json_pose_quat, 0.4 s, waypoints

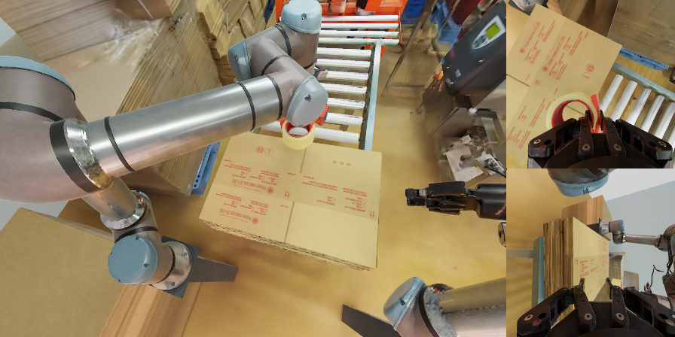R 344 -249 1058, 1 89 -45, -2 45 89, 46. L 522 82 1078, 2 1 -100, 90 44 2, 22. Camera 73 6 1604, 41 26 -87, 29 -95 -14
{"right": {"position": [0.344, -0.249, 1.058], "rotation": [0.012, -0.006, 0.853, 0.523], "gripper": 0.046}, "left": {"position": [0.522, 0.082, 1.078], "rotation": [0.008, 0.530, 0.848, 0.009], "gripper": 0.022}}

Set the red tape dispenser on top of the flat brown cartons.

{"left": {"position": [0.391, 0.107, 1.026], "rotation": [0.018, 0.530, 0.848, 0.000], "gripper": 0.000}}
